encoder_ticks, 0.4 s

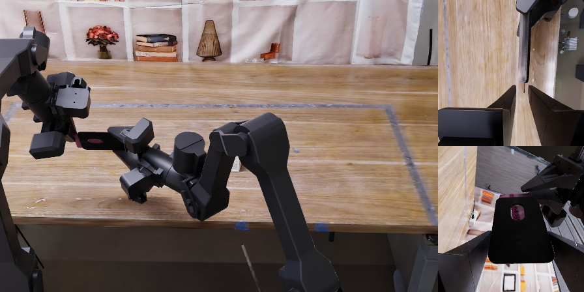R joints 42 122 49 83 -18 -103, 353 133 165, 49 85 17, -33 0 94, 61. L joints 3 88 80 -61 16 93, 346 221 185, 36 -26 -90, -93 0 -37, 14. Camera -656 -101 855, 82 2 -57, 2 -100 0
2524,3432,2607,2993,1841,873,61,2078,3044,2955,1354,2228,3105,14

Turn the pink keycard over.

2524,3432,2607,2993,1840,873,40,2070,3039,2961,1349,2222,3102,0
